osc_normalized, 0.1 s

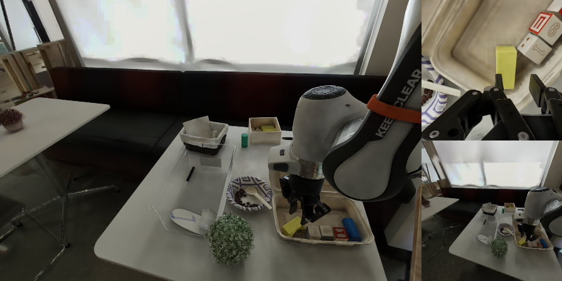R 358 54 81, -1 -1 -100, -92 39 1, 37. Camera 274 464 589, 56 -61 -56, -77 -63 -8

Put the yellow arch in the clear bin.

[0.000, 0.000, 0.000, 0.000, 0.000, 0.000, 0.14]
